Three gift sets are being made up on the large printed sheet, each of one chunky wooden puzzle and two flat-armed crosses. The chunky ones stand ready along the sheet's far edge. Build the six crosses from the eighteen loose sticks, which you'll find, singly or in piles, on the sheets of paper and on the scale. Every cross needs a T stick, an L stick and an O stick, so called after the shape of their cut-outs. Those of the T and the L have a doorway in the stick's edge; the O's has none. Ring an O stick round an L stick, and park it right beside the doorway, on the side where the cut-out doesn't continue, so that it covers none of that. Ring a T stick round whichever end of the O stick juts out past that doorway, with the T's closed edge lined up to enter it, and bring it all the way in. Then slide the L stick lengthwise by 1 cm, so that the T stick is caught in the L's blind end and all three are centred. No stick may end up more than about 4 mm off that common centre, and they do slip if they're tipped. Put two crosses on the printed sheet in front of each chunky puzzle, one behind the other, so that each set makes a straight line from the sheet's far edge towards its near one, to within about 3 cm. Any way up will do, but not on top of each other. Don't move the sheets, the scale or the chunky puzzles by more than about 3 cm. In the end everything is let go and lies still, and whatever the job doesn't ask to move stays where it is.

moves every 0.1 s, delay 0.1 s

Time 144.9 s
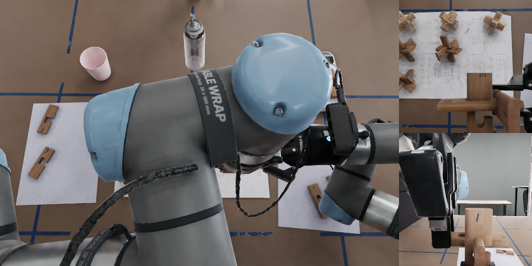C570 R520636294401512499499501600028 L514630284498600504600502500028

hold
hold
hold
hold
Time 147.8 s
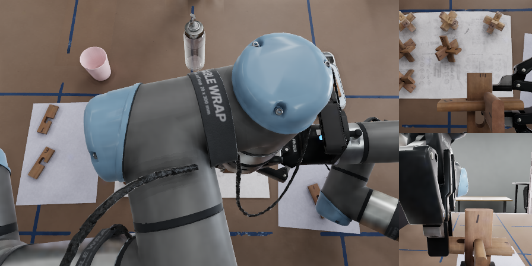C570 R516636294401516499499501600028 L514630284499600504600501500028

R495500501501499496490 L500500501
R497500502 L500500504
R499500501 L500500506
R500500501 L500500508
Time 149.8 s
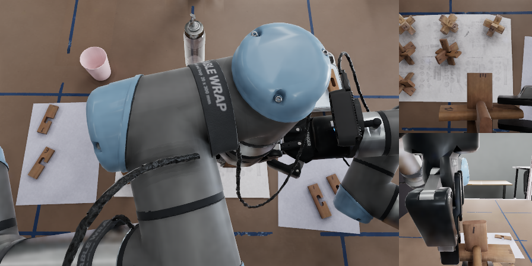C570 R521630294404529499500501600024 L514630286499600504600501500028

R501499500500500498476
R501500500500500499476
hold
R501501500500500500488
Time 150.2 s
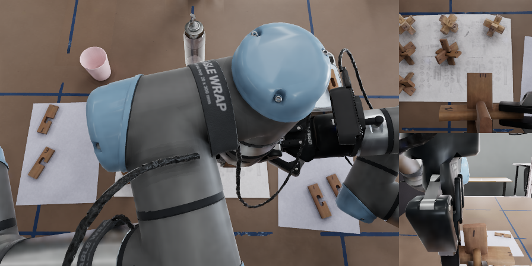C570 R521630294405531499500501600011 L514630286499600504600501500028

R501501500500500500491
R500501500500500500491
R500501500500500500491
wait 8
L500500500500500500517
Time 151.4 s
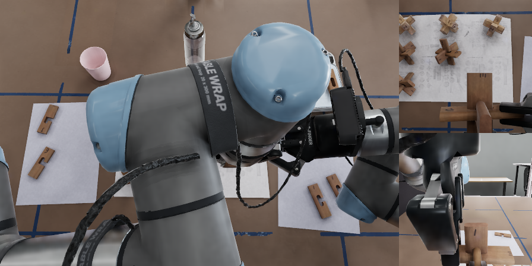C570 R521630294405531499500501600010 L515630286499600504600501500028

L500500500500500500517
L500499500500500500517
L500497500500500500517
L500490497500501500517
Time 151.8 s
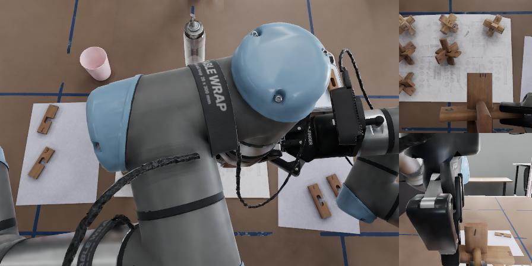C570 R521630294405531499500501600010 L514630286499600504600501500035

L501483493
L491477493500509500500
L482474494500518500500
R496502500495500497491 L461482500499536501500
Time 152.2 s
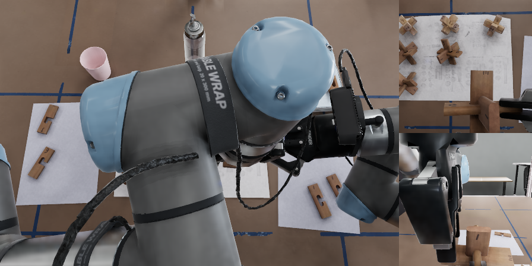C570 R521630294405531500500501600010 L514627285498600504600502498045

R492504501491500494491 L442489508499551501500
R484513501483499489491 L428501514498562502500
R478519502477499484491 L420508517498568502500
R473535503471500479491 L415515519498573502500
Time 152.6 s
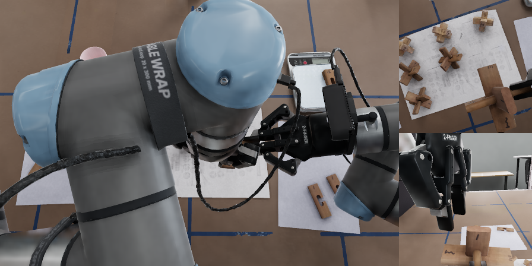C570 R519632294406535497500508600010 L502624287499600504592503462045

R469550504467501474491 L411520520498576502500
R467568504465503471491 L409526521498579502500
R466582504464504469491 L407530522499580502500
R466598504465506467491 L406536523499581501500
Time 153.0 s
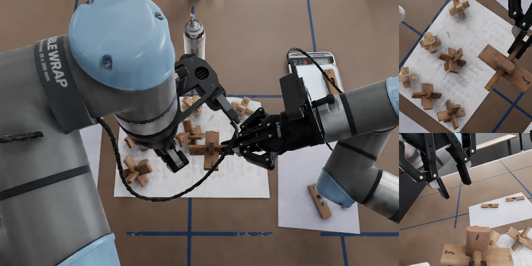C570 R512643295415551486504533594010 L481629292499600503553503415045

R465610502466507466491 L405541523499582501500
R469609501471507469491 L406546523499581501500
R473605500476507473491 L407549522499580501500
R481585499483505481491 L406555522499581501500
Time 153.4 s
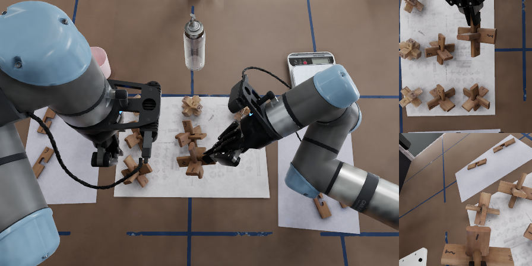C570 R504668297430567474521554581010 L459638298499600502490502400045

R488568499489503487491 L405560522498582501500
R493547499494502493491 L404566522498583501500
R496532499497501496491 L402572523498583501500
R498519499 L401579523499584501500
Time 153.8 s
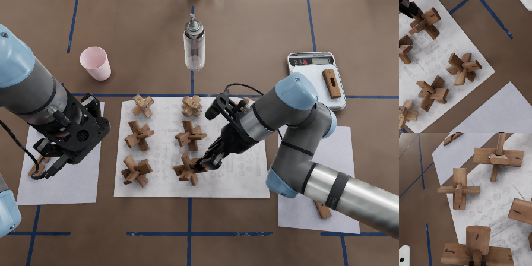C570 R500686297438572468531559574010 L438652303499600501432501427045

R499511499 L400585523499585500500
R499506499 L403587522499582500500
R499503499 L406588521499580500500
L419576518499568500500
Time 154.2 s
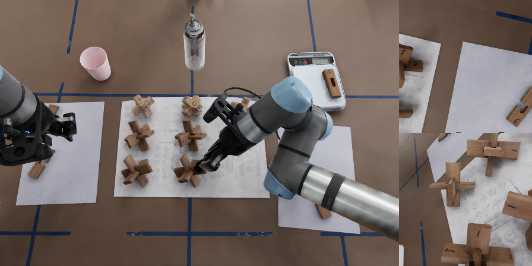C570 R500689296439573468532559574010 L416670309500600501401500485045

L433564514499556500500
L455543509499537500500
L472527505500522500500
R500500500500500500523 L485514502500512500500
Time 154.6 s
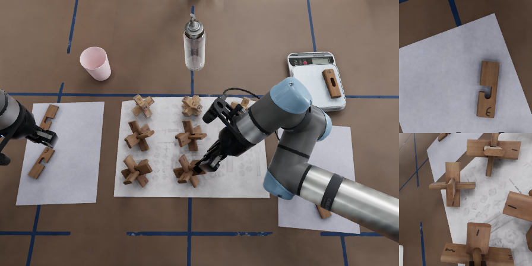C570 R500690296439573468532560574010 L399686313500600500406500533045

R500499500500500500523 L493507501500506500500
R500499500500500500523 L497503500
R500499500500500500523 L498502500
R500499500500500500515
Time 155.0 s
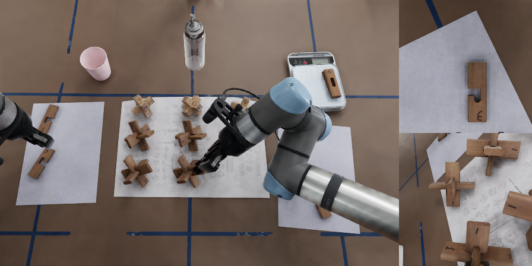C570 R500690296439573468533560573024 L396689313500600500409500540045

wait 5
R503498502
R505495503
R511486506
R516478510
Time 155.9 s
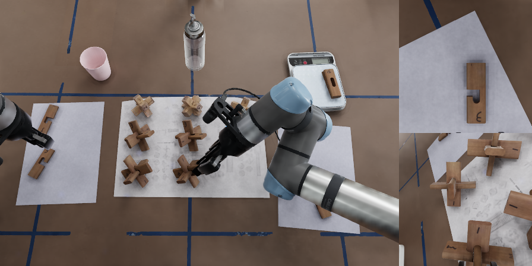C570 R500689296439573468532560573032 L396689313500600500409500541045

R526466515500501499500
R534456519499502497500
R552454529498507491510
R567455537497511485510
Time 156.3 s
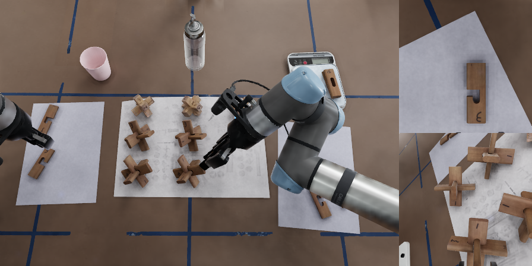C570 R505684298439573468533560573032 L396689313500600500409500541045

R583462545497516479510
R594468551497520475510
R598475553498522473500
R599481553498523473500
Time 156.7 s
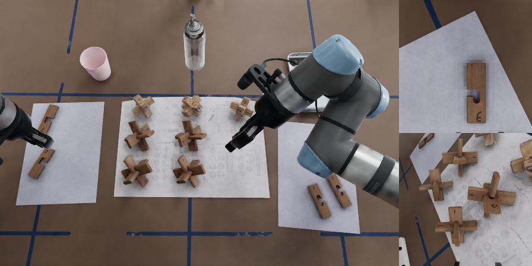C570 R524673309448581473551555567042 L396689313500600500409500541045

R601488554499525473500
R603492555500526473500
R605499556502527473500
R607503557503527474500
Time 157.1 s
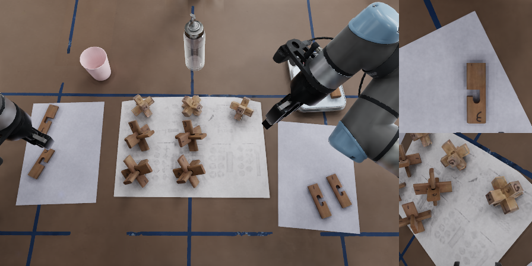C570 R545670321461590480571543555042 L396689313500600500409500541045

R608510557504528474500
R608514557505529475500
R604519555506528476500
R601523553507527477500
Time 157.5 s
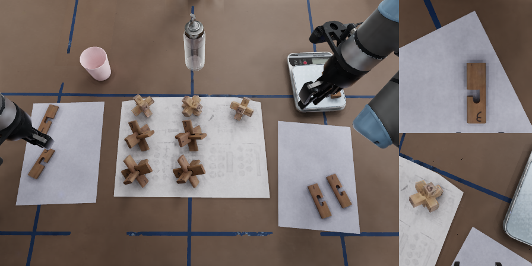C570 R573671336480598490591522535042 L396689313500600500409500541045

R585522545507523481500
R570520537506519485500
R548514525504513490500
R530509516503508494500
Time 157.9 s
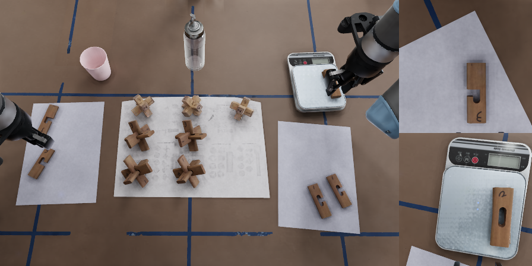C570 R594677347496600498599505516042 L396689313500600500409500541045

R517505509502504497500
R509502505
R505501503
R503500502
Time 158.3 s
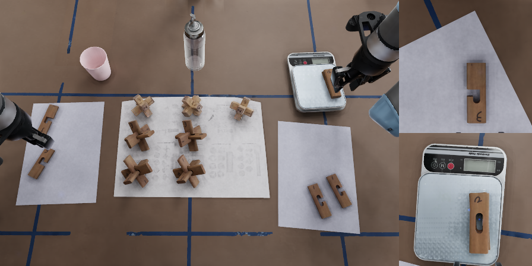C570 R599678350499600500599501512042 L396689313500600500409500541045

R502500502
hold
hold
hold
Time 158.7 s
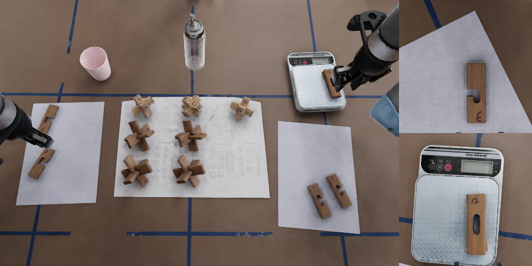C570 R600678350500600500599500511042 L396689313500600500409500541045

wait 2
R499504502 L499504498
R498508505 L499508497
R498521511 L497521493
R497532515 L495534489
R497536513 L495537490
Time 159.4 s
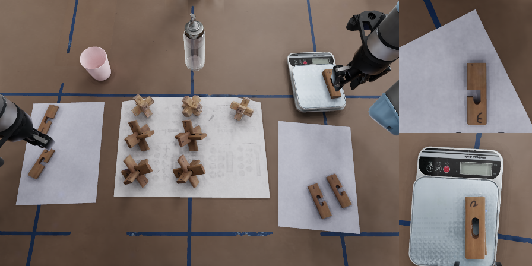C570 R600680352500600500599500511042 L396691313500600500409500541045

R497535510 L496536491
R498528506 L497527494
R498520503 L498520496
R498513501 L499512497
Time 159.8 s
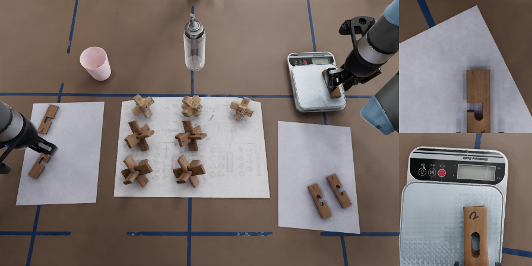C570 R600688355500600500599500511042 L395699311500600500409500541045

R498508500 L500507498
R499505499499499499460 L500504499500500500460
R499503499499499499460 L500502499500500500460
R499502499499499500460 L500501499500500500460
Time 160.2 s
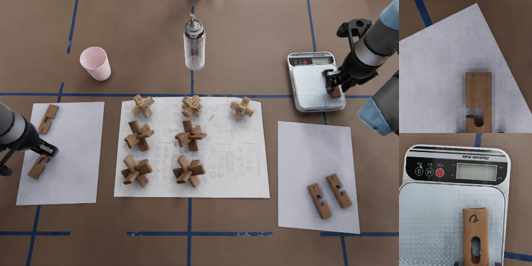C570 R600690355500600500599500511042 L395701310500600500409500541045

hold
R499500499500500500471 L500500499500500500462
R500500499500500500472 L500500500500500500471
R500500499500500500472 L500500500500500500471
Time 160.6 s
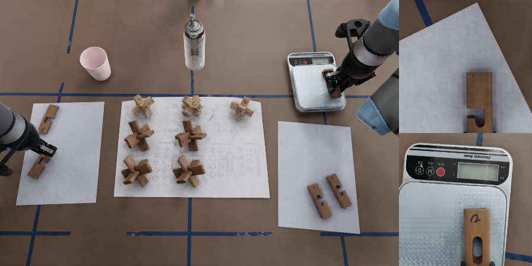C570 R600691355500600500599500512028 L395701310500600500409500540028

R500494499500500500472 L500495500500500500471
R500489499 L500489500
R494470493500500504490 L509471498500495500490
R488452486499500508490 L518454497500491500490
R472427469498500518490 L543430493500477500490
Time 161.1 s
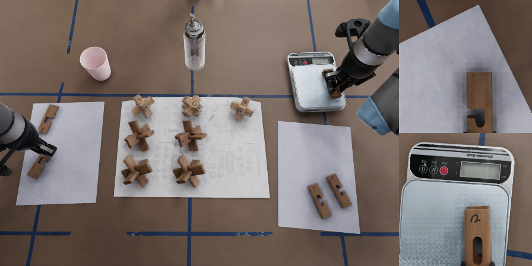C570 R599688354499600499599501512028 L396699310500600500408499540028

R456408452496500527490 L566412489500466499490
R444400438495500534490 L585403487500457499490
R437397429494500538490 L595400485500451499490
R434402425494499540490 L600404483500449500490
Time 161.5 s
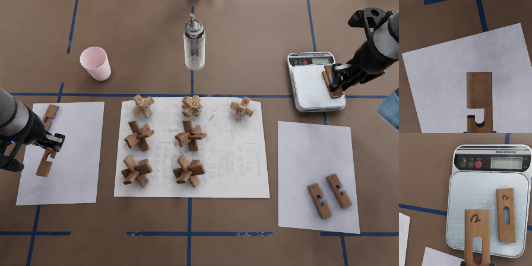C570 R589670345480598497597520512028 L409680308500600500401500516028

R433408422494499541490 L602408482500447500490
R433417421494499542490 L602416481500447500490
R434424420494499542490 L603421481500447500490
R435434419494499542490 L603429481500447500490
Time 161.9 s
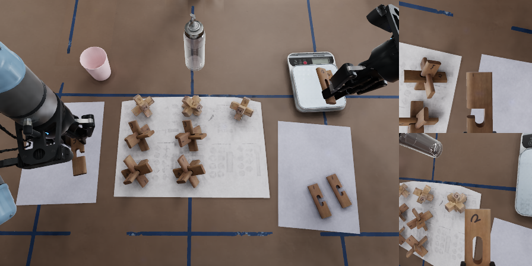C570 R572647327448585493584553511028 L434659304500600500404500473028

R435443417493498542490 L603435481500447500490
R435453416493498542490 L604442482500446500490
R433459416493498543490 L604448482500446500490
R432468420493499542490 L606456482500445500490
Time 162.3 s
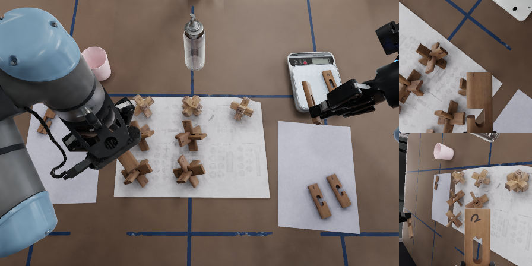C570 R556634309423563489562578509028 L459643300500600500425500434028

R432476426493499539490 L609462481500444500490
R439487443494499529490 L607470482500445500490
R445495458496500520490 L605476482500446500490
R459499474497500512490 L588483485500455500490
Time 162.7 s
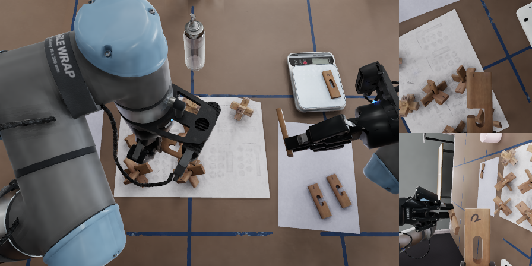C570 R539629292408535486535594505028 L485634296500600500463500407028

R471501485499500507490 L571488487500464500490
R482501492499500503490 L547492491500476500490
R490500496 L529495495500485500490
R495500498 L515497497500492500490
